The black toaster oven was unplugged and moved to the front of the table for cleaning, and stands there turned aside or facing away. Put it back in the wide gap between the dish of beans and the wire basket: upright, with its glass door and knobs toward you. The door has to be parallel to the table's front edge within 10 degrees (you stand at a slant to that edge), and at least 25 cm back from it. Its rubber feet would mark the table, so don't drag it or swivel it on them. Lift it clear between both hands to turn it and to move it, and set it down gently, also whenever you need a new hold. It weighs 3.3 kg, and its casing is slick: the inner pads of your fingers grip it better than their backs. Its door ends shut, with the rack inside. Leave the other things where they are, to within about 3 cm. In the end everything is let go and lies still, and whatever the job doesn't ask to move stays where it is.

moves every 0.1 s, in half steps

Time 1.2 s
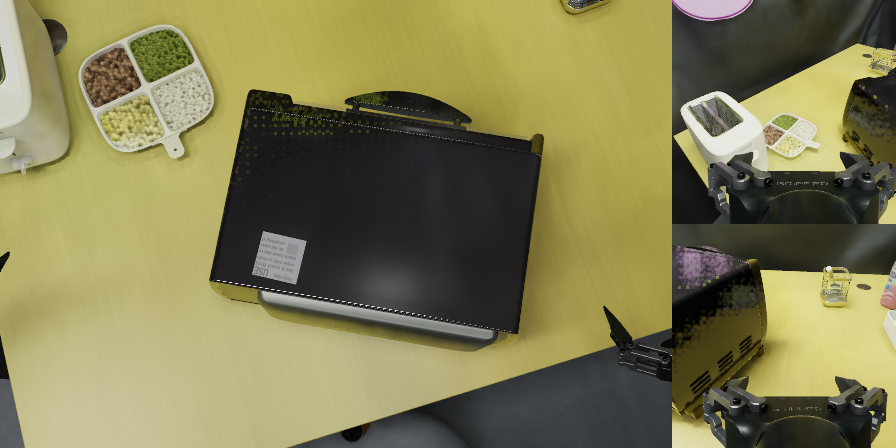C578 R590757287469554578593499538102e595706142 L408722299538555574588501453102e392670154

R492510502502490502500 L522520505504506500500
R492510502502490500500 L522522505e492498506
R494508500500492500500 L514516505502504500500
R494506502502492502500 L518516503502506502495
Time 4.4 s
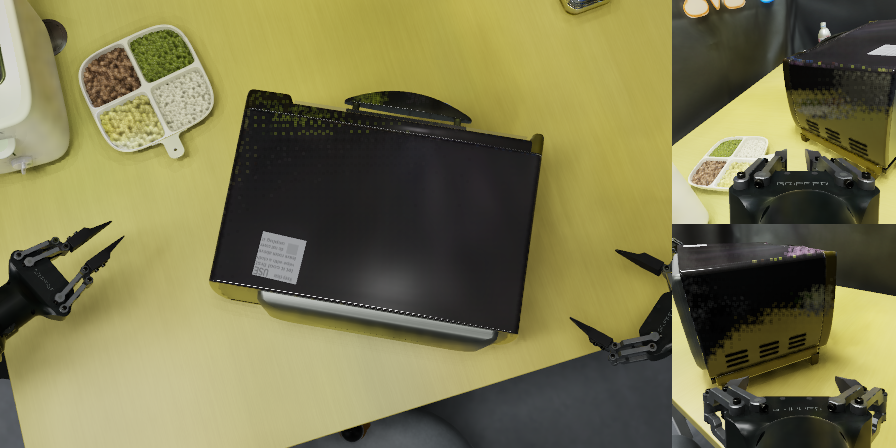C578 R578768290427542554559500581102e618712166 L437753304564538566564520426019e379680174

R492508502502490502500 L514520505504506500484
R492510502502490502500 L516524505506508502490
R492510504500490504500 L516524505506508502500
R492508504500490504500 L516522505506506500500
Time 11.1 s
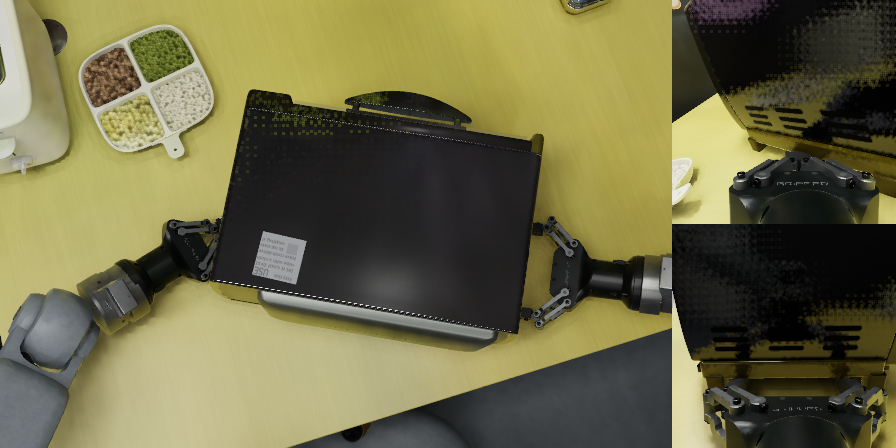C578 R550787298406530517518500598102e629717210 L475786318576529558550531419000e396723195

R486498501 L508498505e512510499
R490496501 L506494502
R494494498 L504492500
R494494498 L506490500
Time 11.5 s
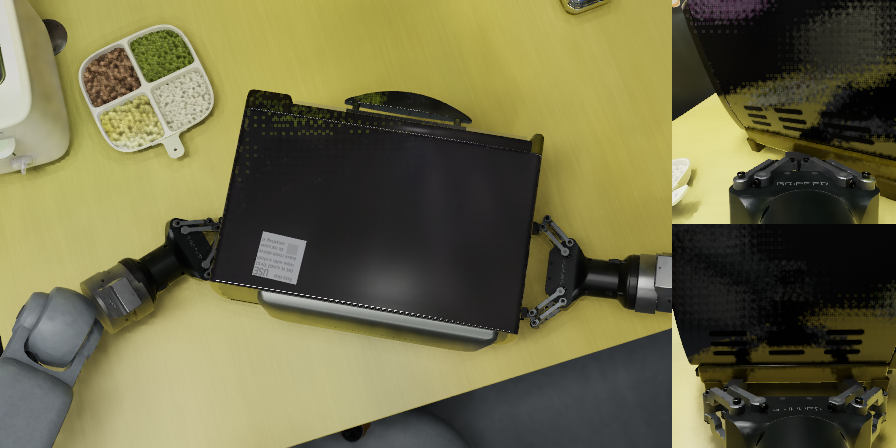C578 R549787298406530517518500598102e629717210 L476787319576529558550531419000e398724195

R494492498 L506488498
R492488498 L508484498
R490486499 L510482495
R490486501 L510482497
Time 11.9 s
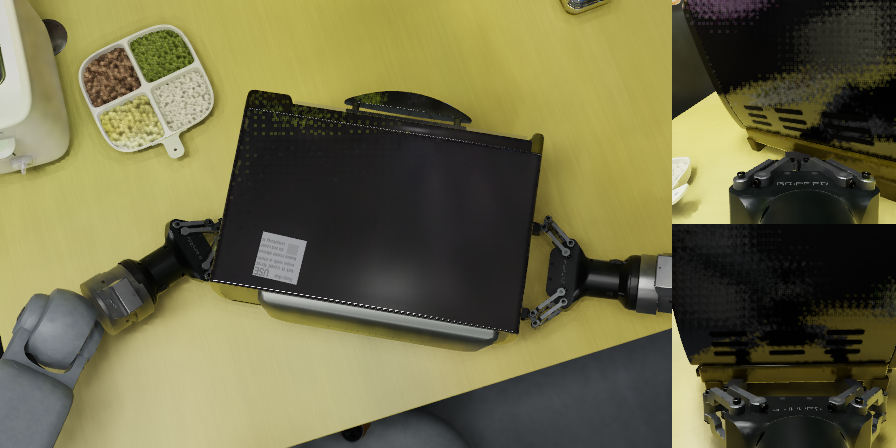C578 R549787298406531517518501598102e629717210 L475787318575530559551531420000e397723194

R490486501 L510482497
R490486501 L510482499
R490486501 L510482499
R490486501 L510482499
R490486501 L510482499
R490488503 L510484499
R492490502 L510486499
R492490502 L510486499
R492490502 L510486499
R492490502 L510486499
R492490502 L510486499
R492490502 L510486501
R492490502 L510486501
R492490502 L510486501
R492490502 L510486501
R492490502 L510486501
R492482502 L510478501
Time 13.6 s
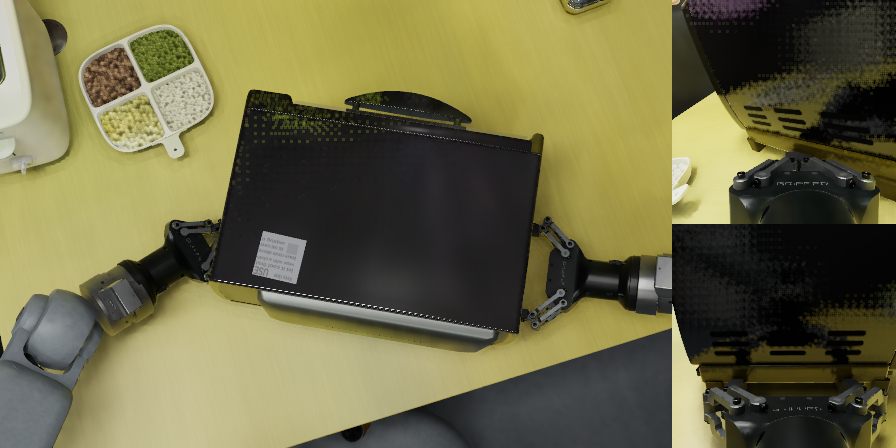C578 R549786297406531516517501598102e629716210 L475787318575531559551531419000e397723194

R492474504 L510468501
R494476506 L510470501
R493478508 L510472505
R493482510 L510474507506502498500
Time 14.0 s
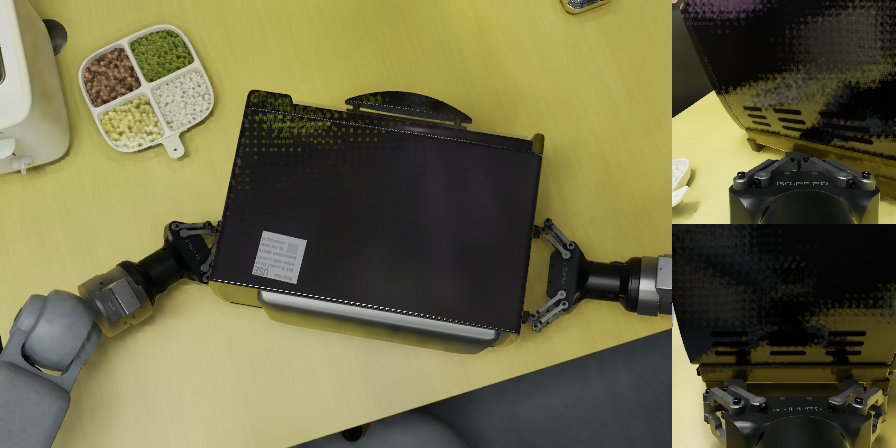C578 R549786296406532516517502598102e630716209 L475786317575532558550531419000e396722193

R493482510 L508476507
R493482510 L508476507
R493482510 L508476507
R493482510 L508476507
R495486508 L510480505
R495488508 L510482505
R495488508 L510482505
R495488508 L510482505
R495488508 L510482505
R495486508 L510482505
R495488508 L510482505
R495488508 L510482505
R495488508 L510482505
R495488508 L510482505
R493480508 L510474505
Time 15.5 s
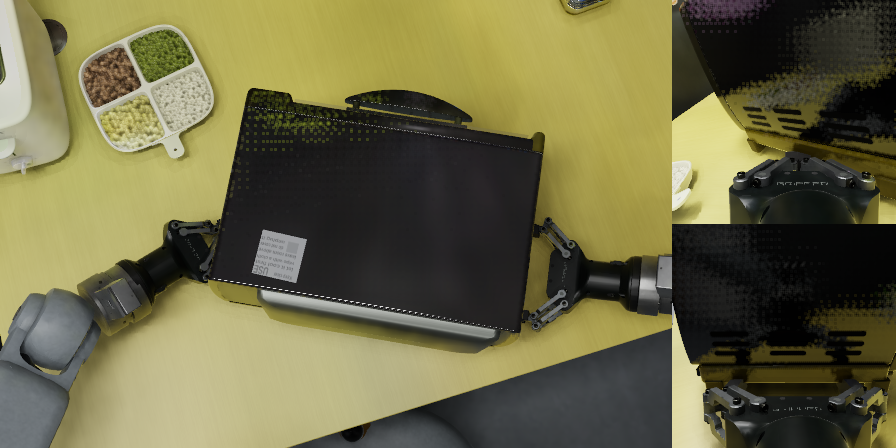C578 R549785296406531516517502598102e630716209 L475785317575532558550531419000e396722193

R493472508 L510468503
R488468505 L508462504
R482468499502502504500 L504464506502504496500
R473472492502506504500 L500470506502508496500
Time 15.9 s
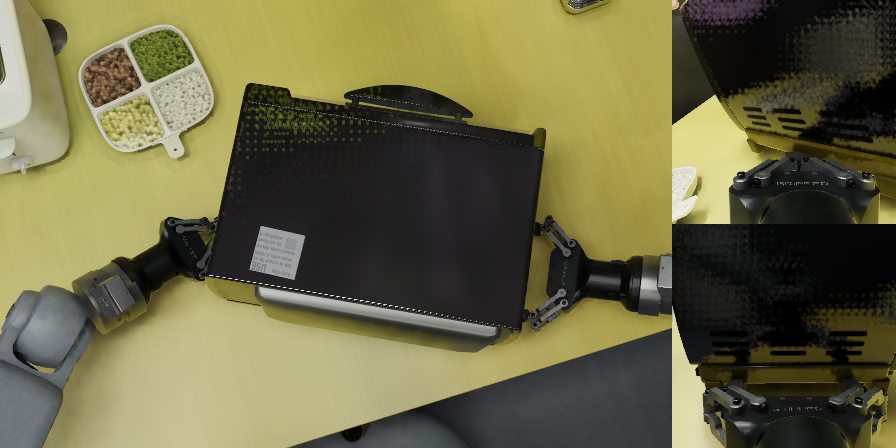C578 R548782297407531517518502598103e631714208 L475782317576531557549531419000e395721193

R469474488502508504500 L496474508504510498500
R471478486 L496478508504508498500
R469482484504502502500 L495484508504506498500
R467484484504506502500 L493484510504508496500
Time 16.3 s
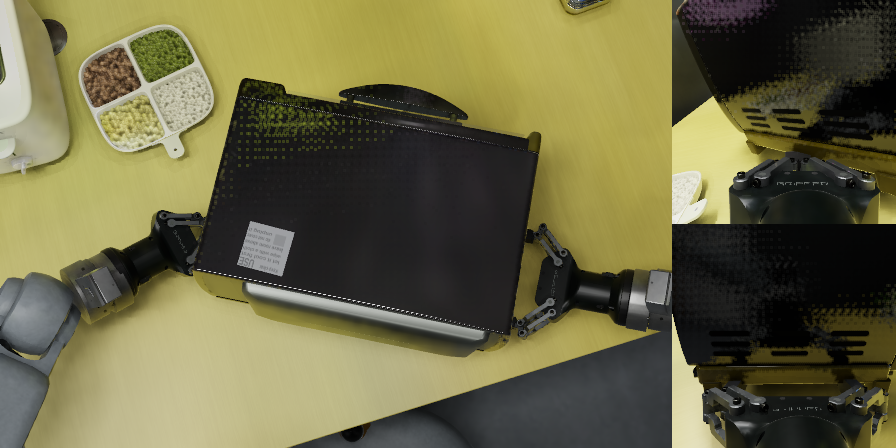C578 R544780295408531523525502597103e633712203 L473780318579531553545531416000e392719196

R465484478502506504500 L491484513504510496500
R469484482 L493488510502506498500
R469486484504502502500 L493488510502506498500
R467486484504506502500 L493488510502508496500
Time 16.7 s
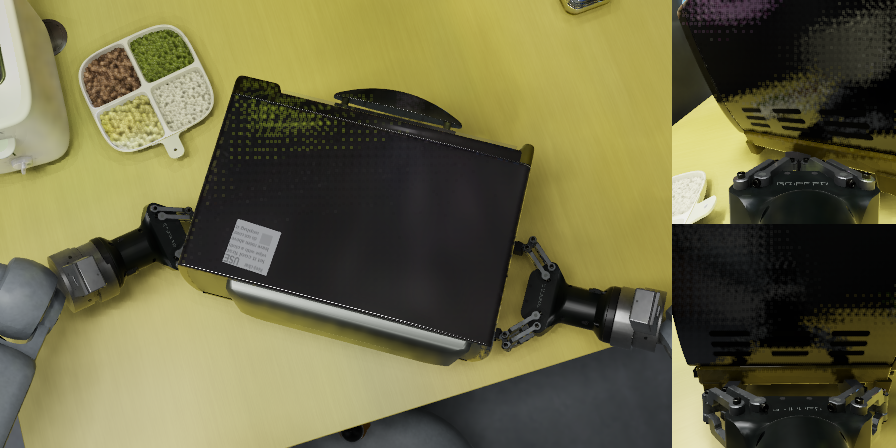C578 R540780291409532528530502595103e634710199 L470780319582531548539531413000e391719200

R463484480504506504500 L489488513504510496500
R463482480504504504500 L487492511502508498500
R473482486 L493492508
R473482486504502502500e495502478 L495488510502504498500
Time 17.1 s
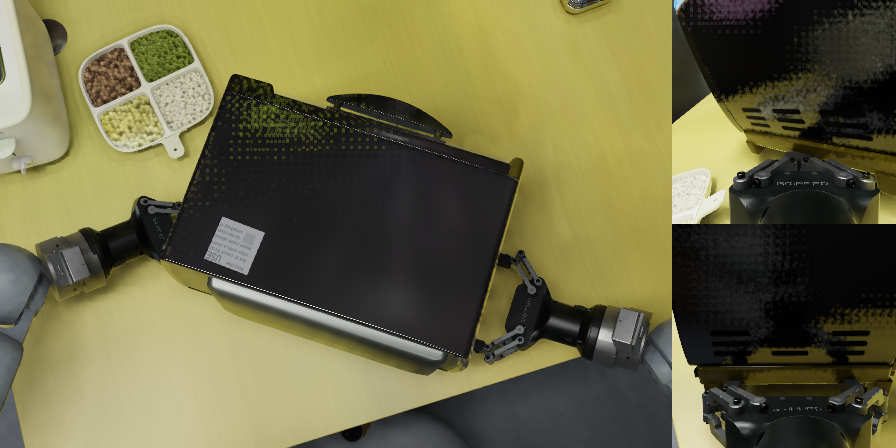C578 R536780289410531532534502594103e634709195 L468780319584532544535531412000e390718204

R469484486504506502500e492502474 L495486510504508496500
R463482482504506504500 L487488513504508496500
R461478484504506504500 L485492513502508498500
R469480490504502504500 L491492511
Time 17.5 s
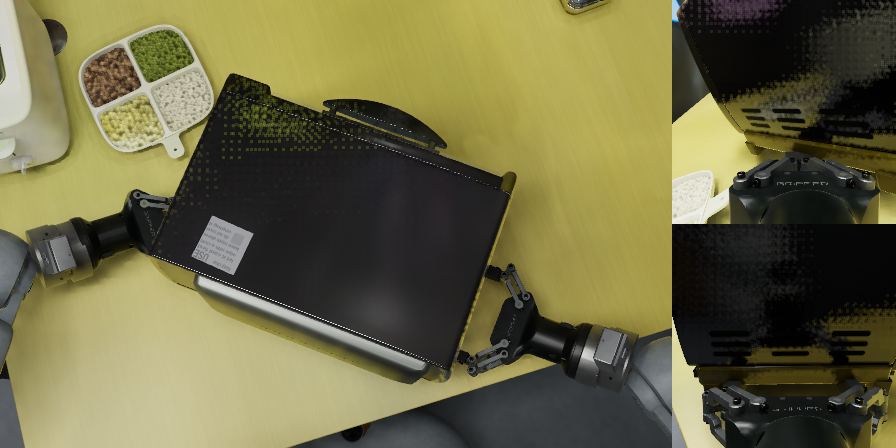C578 R531780285413532537540502592103e633709190 L465780320587531539529531410000e389718209

R469480490504504504500 L493490512502504498500e509510511
R467482488504506502500 L491490511502506496500e511514515
R461482482504506504500 L487488517502506496500
R459478482506504506500 L487490517502504496500
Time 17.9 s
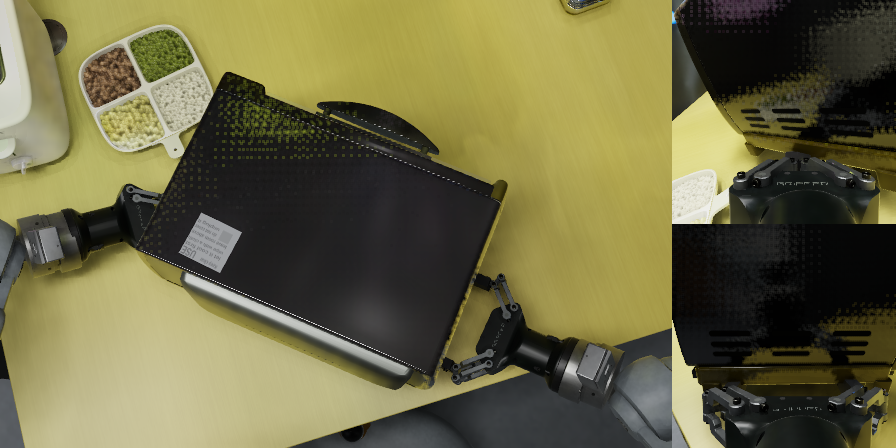C578 R528780284415532542545502589103e632709187 L463780320589531534524531408000e390720212

R467480486504502504500 L491490515
R467480484504502504500 L491492513502504498500
R463480484504504504500 L489490513502506498500
R459480480504504504500 L487488515502506496500e513512523
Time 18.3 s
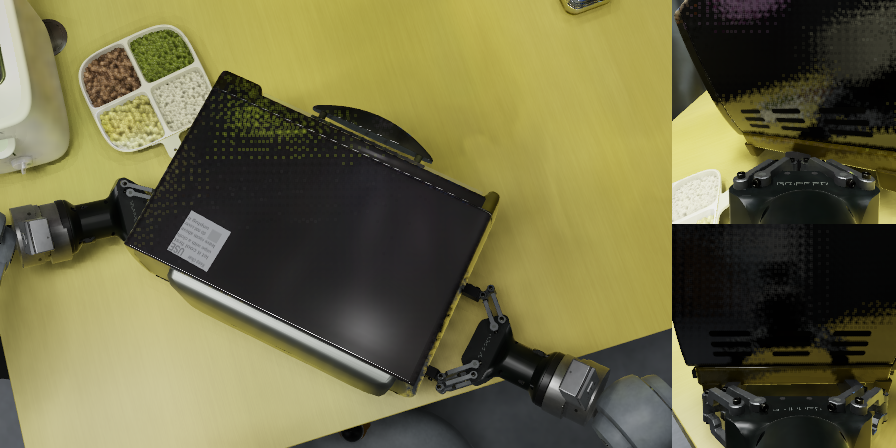C578 R524781281418533546549502587103e630709183 L461780321591531529519532407000e390720215

R461478482504504504500 L489492513500504496500e515514519
R463482484504504504500e480512475 L491494517500504496500
R463484484504504504500e478514475 L491494517502504496500
R465484488506504504500 L493496514502502496500
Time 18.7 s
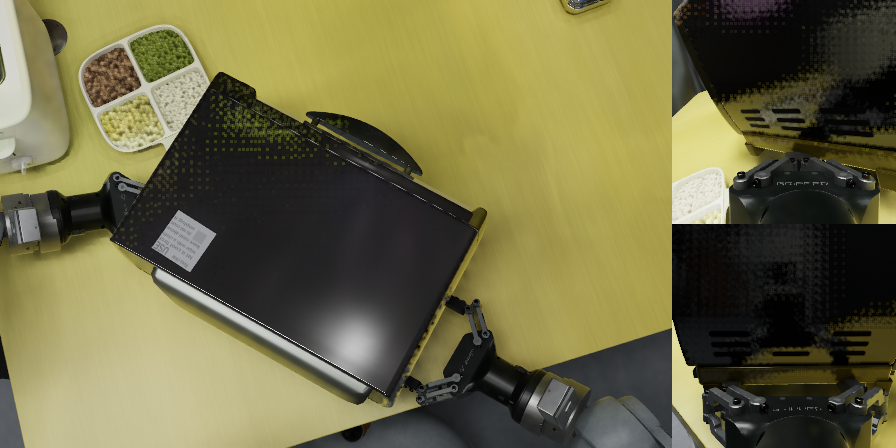C578 R519781278420533550553502584103e627711179 L459781321592531524514532406000e392721220

R469484492506502504500 L495500512500500496500
R471488492504502504500 L497500512500502496500
R480490495504500504500 L501502512
R484490497504498504500 L503502510
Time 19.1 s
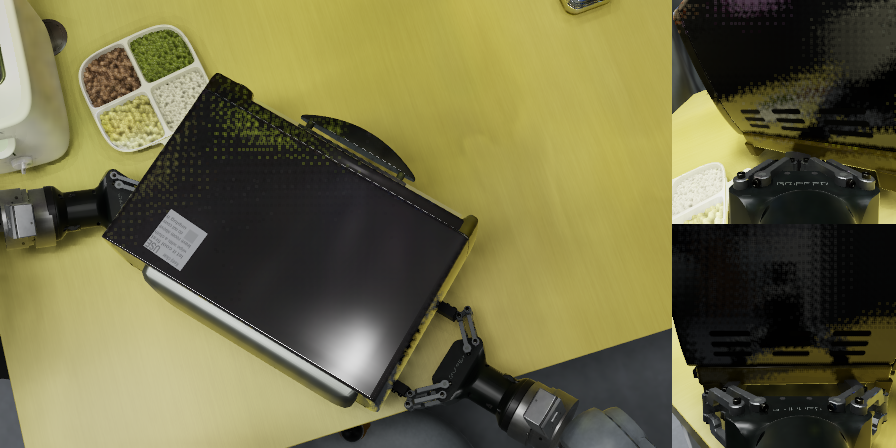C578 R517782277421533552555502583103e625712177 L457782322593531522512532406000e392722222

R488492499506498504500 L505502510
R488492501506498504500 L505500510
R488492501504498504500 L503500510
R488490501504496504500 L502500508
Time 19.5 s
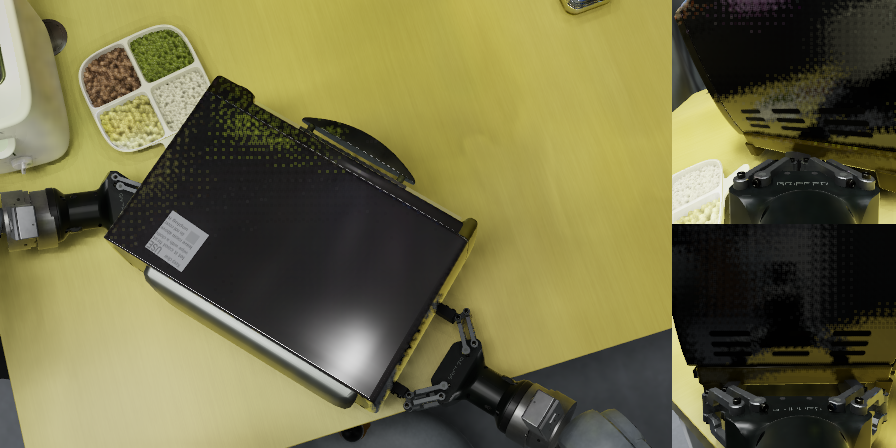C578 R516784277421532552556502583103e625713177 L457784322593530522512532406000e393723223

R488490503506496504500 L503502510
R488490503506498502500 L503500510
R488490501506498502500 L503502510e498498506
R488492501504498504500 L504502508e498496506
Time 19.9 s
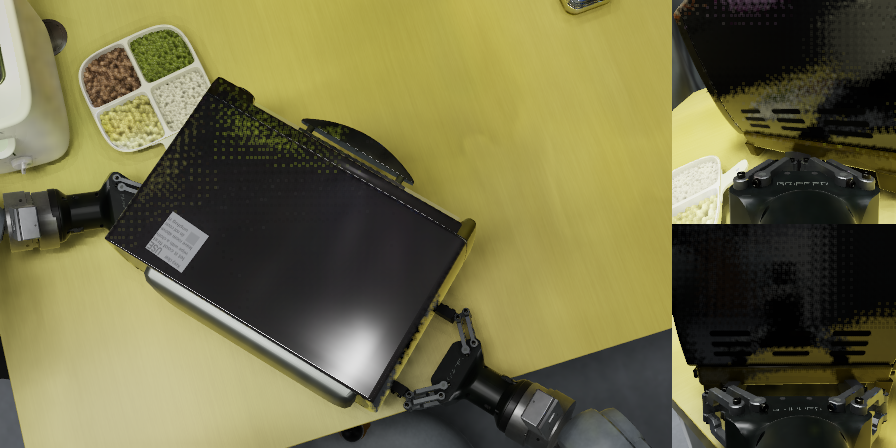C578 R517785277421533552556502583103e624713177 L458785322593530522512532406000e393723224

R488492501504498504500 L502500508
R488488503506498504500 L503498510
R488488503506498504500 L501500510
R488492501506498504500 L499502510
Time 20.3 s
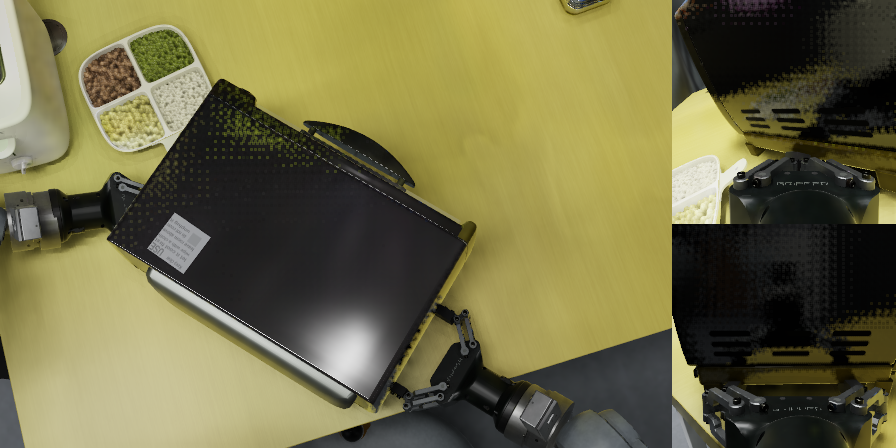C578 R516786276421532552556502583103e623714177 L458786322593530522512532406000e393723224

R490490501506498502500 L499500510
R492494500 L499502510
R494496500 L497504510
R494496500 L497504510
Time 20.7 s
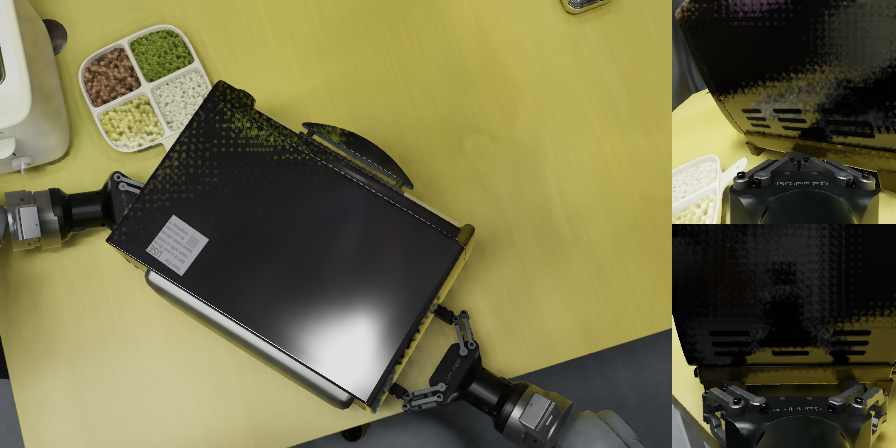C578 R516787276421531552555501583103e623715177 L458786323593529522512533406000e394723225

R494498500 L497504510
R494502500 L495506510
R496500500 L495506510
R496500500 L493506510
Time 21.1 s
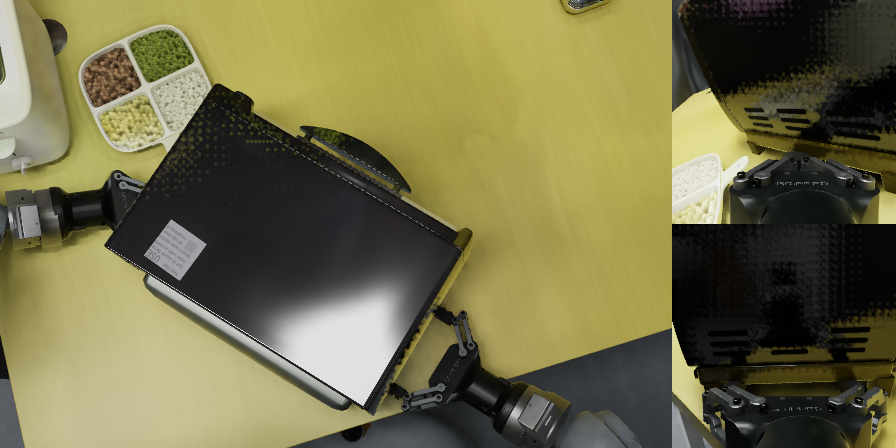C578 R516788276421531552555501583103e623715177 L458787323593529522512533406000e394723226

R496502500 L493506510
L493506508
L492508506496496500500
L494508504496496500500
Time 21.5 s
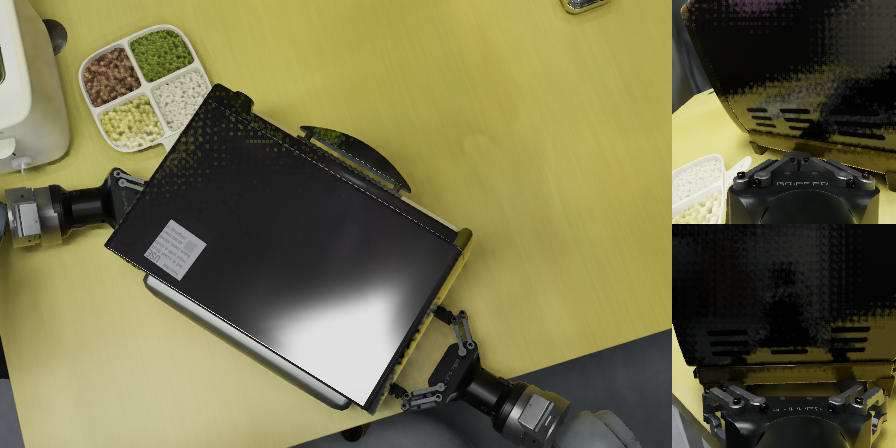C578 R516788276420530552555501583103e622715177 L458786324593529522512533406000e395723226

L494508504
L494508502
L494508498
L494508496
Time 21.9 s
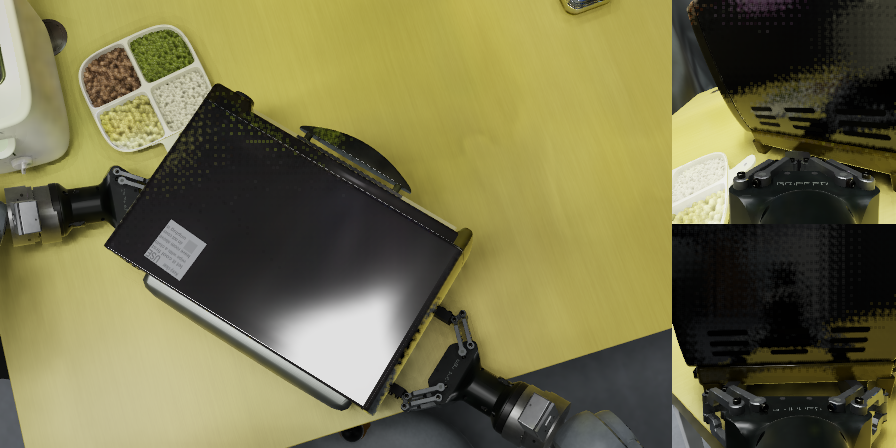C578 R516788276420530552555501583103e622715177 L457786325593528523514532406000e395724227

L496508496
L496506496
L498504498
hold
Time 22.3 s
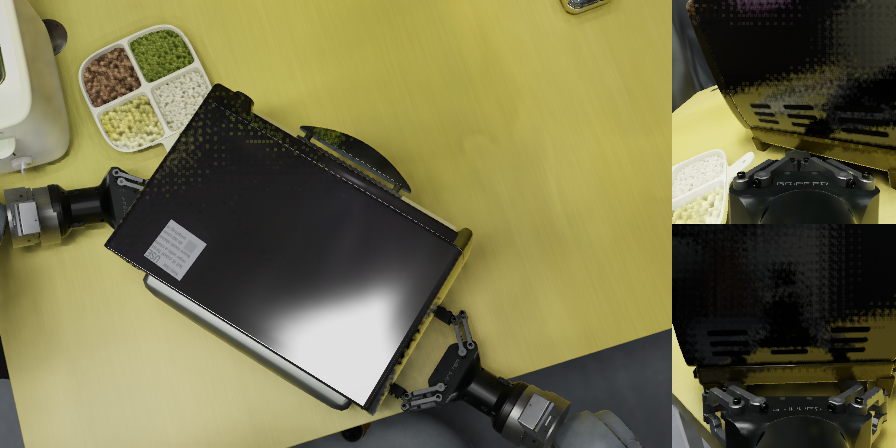C578 R516788276420530552555501583103e622715177 L457787325593529524514532406000e395724226

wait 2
R506500494 L492500500
R515498487 L486498503
R523498483 L482496503
R525502478 L482496501
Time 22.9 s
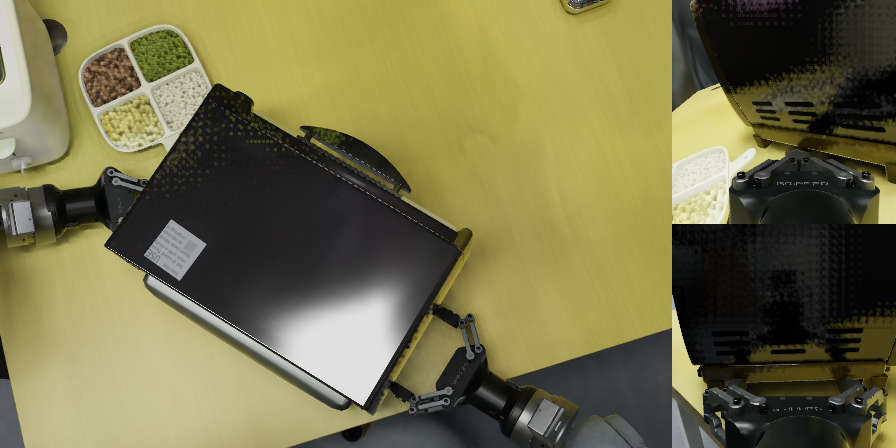C578 R518786275420529553555501583103e624713177 L455787325593529523514531406000e394723227

R523506479 L484494499
R525508478 L484494499
R529512476 L484494497
R532514474 L484494497
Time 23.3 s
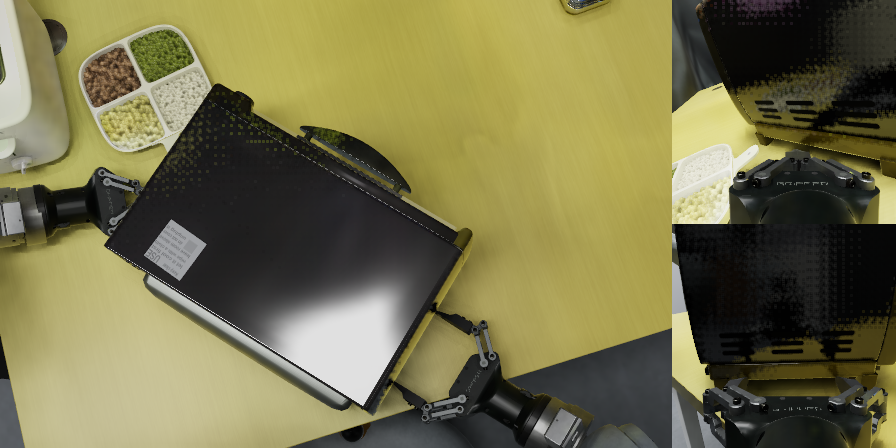C578 R522784273420527553555500583103e627709176 L453786324593529523514531406000e394722227

R529518476 L486494497
R527518488496498496500 L482492493e482482497
R530514500 L477488487e477478491
R535516508500498494500 L475488486
